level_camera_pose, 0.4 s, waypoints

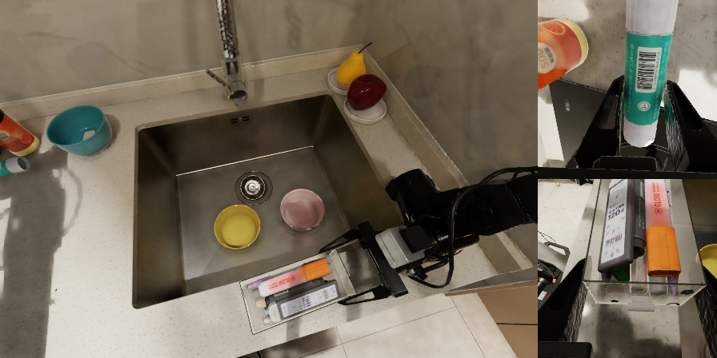R 105 402 58, -89 35 -29, -31 0 95, 70. L -511 366 226, 5 94 34, 31 31 -90, 27. Camera 429, 0 87 50, 100 0 0
R526600264411535471469500595070 L372592306505594534531531410027

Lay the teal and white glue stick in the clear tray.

R526600265411535471469500595063 L407584296508596528531524408021
